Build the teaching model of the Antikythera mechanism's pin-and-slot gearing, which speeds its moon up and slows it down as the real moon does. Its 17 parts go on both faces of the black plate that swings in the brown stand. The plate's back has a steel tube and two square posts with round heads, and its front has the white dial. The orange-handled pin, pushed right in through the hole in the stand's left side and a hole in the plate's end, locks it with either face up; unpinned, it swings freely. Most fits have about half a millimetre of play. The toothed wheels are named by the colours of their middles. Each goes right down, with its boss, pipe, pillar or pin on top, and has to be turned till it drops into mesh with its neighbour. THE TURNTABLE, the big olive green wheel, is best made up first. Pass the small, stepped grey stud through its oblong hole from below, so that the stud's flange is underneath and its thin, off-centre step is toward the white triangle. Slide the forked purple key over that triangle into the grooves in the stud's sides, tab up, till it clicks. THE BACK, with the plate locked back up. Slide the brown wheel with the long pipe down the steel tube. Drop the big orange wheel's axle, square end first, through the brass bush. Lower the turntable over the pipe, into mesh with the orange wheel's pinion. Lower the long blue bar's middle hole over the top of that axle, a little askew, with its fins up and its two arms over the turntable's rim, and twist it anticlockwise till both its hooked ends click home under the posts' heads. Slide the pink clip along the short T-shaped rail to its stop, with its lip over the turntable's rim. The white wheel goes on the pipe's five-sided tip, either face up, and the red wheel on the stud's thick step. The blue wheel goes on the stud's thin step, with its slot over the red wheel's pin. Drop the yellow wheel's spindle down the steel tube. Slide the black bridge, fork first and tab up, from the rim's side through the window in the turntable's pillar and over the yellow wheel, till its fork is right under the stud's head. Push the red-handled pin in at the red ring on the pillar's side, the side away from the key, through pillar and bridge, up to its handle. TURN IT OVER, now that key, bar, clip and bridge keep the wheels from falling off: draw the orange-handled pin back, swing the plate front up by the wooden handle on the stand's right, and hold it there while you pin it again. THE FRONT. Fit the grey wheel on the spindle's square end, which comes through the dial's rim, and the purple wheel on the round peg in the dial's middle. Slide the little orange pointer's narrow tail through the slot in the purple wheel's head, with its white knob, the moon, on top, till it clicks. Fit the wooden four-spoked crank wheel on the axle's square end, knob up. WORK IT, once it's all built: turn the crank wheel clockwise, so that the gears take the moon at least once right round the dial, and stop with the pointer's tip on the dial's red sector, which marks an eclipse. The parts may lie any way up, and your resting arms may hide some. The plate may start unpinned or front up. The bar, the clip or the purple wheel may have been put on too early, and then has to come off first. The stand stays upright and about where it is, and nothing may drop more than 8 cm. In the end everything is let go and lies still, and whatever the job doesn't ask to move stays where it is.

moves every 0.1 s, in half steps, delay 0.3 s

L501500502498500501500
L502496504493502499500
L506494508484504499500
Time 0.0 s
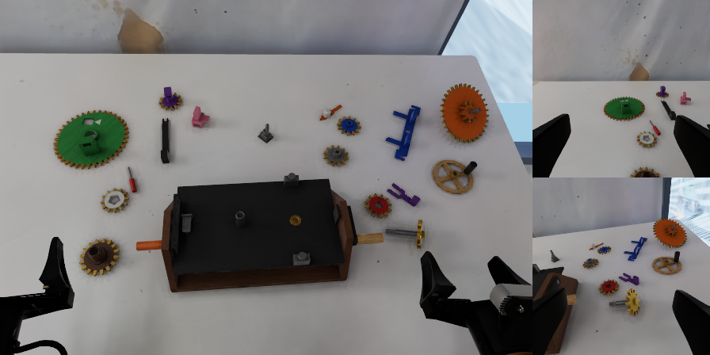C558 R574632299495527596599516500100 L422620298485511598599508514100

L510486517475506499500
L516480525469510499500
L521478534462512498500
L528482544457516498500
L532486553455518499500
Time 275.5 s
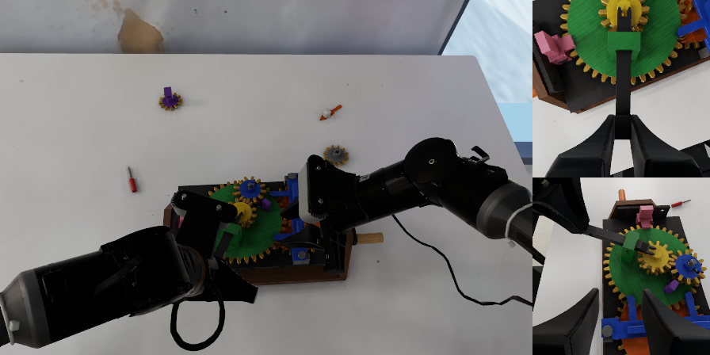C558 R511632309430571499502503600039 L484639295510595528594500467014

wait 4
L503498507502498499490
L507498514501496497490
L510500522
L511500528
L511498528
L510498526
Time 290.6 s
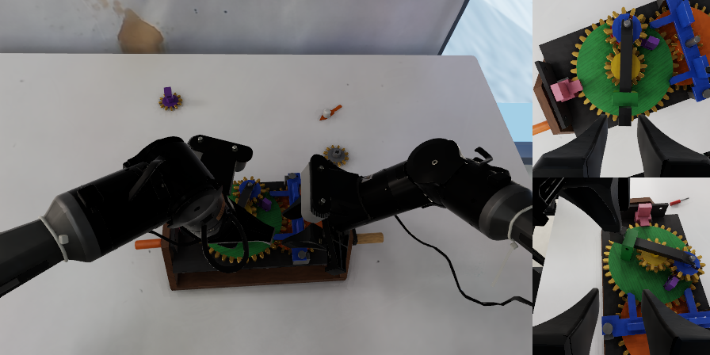C558 R516631311430571504511505599039 L486631312508597524597498475031

R634480534503570492500 L409544612501460497500
R631484524503570492500 L404556601499462498500
R629486516502570495500 L401564594497462499500
R629486505504570494500 L405566579496466500500
R626486500504568494500 L411566564494470501500
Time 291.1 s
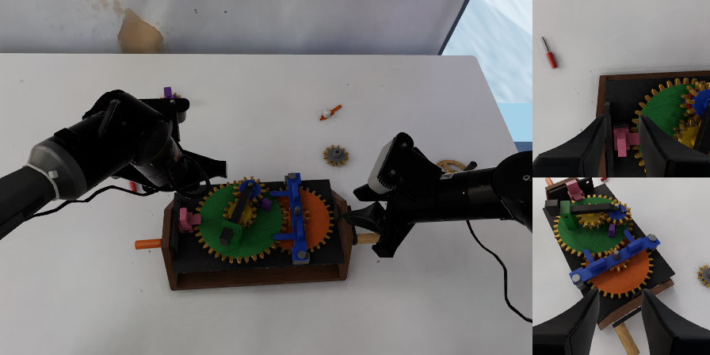C558 R541627318442574533555505584039 L466638334501596526600497506031

R622488491504568494500 L418566550494474501500
R619490485505568496500 L422568541491476500500
R606492481505562496500 L432564534493480499500
R594494479506556495500 L440558528493482499500
R570494484506542495500 L457542525496486500500
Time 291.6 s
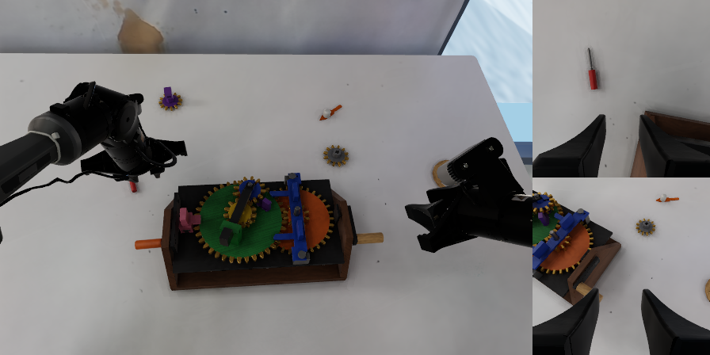C558 R565625317465575556587504549039 L447652345494598519596500528031

R555494489505532496500 L468530522497490499500
R534494497504518494500 L482516518
R522494500504510494500 L491508513
R516494501504506494500 L497504512
R513494500504504494500 L497502512
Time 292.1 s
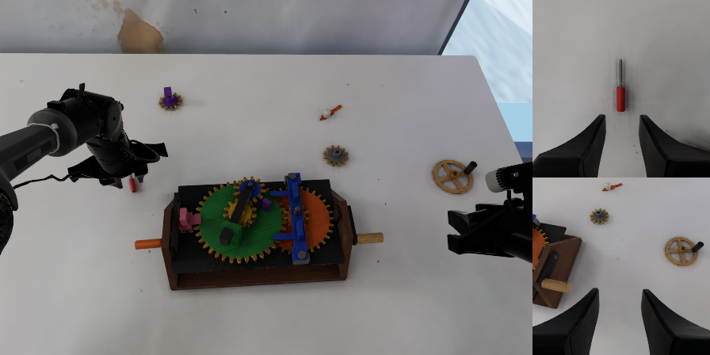C558 R577625313481575563597504524039 L438661347492599512593503536031

R512494503505504496500 L497502512
R512494503505504496500 L497502512
R510496502503504496500 L498502510
R507496501 L498502505
hold
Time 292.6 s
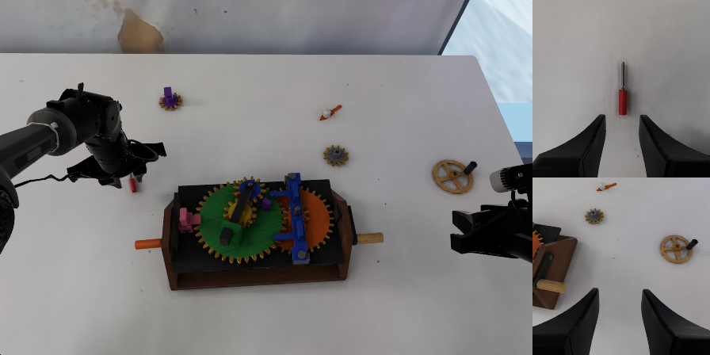C558 R578624313483575564597503522039 L438661348493599513593502537031

hold
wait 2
L500520500501498502500
L498540501
L497550499
L496552495
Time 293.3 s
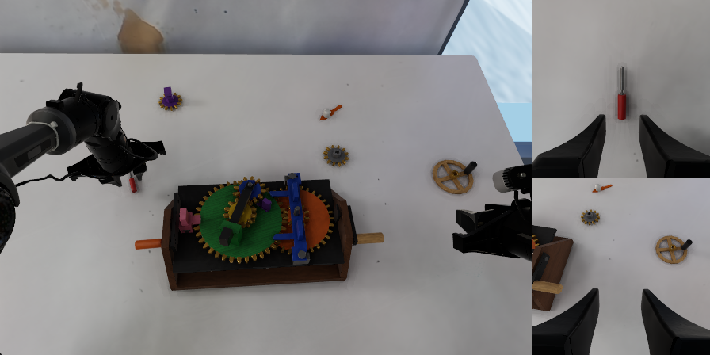C558 R579624314484574565598502522039 L438663349493599514593501537031

L496538495
L496524497
L497514495
L497508495
L497506493
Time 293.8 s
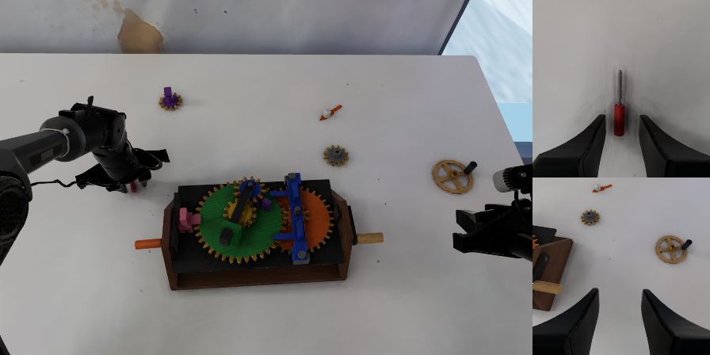C558 R579624314484574565598502521039 L438670350494599514593500538031

L497504493
L497504493499498503468
L497504493499498503468
L495502494501500502482
L497502495501500502491
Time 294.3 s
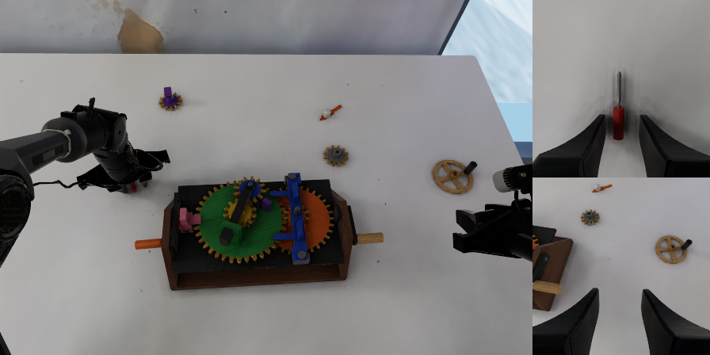C558 R579624314484574565598502521039 L438671350493599515592501538018

L500502496498502501491
L500502496498500501491
L500484496
L500466496
L501450497
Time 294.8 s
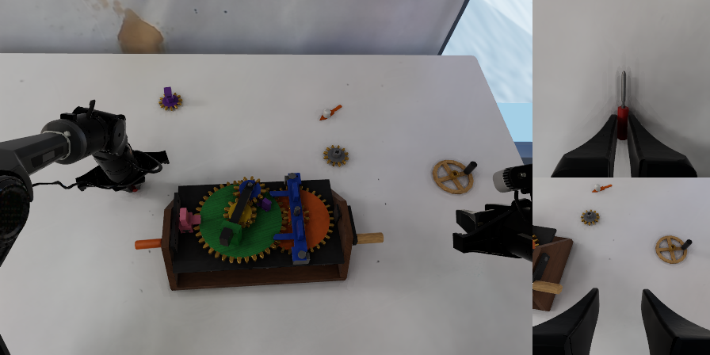C558 R579624314484574565598502521039 L438671350493598516592501539009

L503438501
L503450507
L504466509
L504480509
L504484509
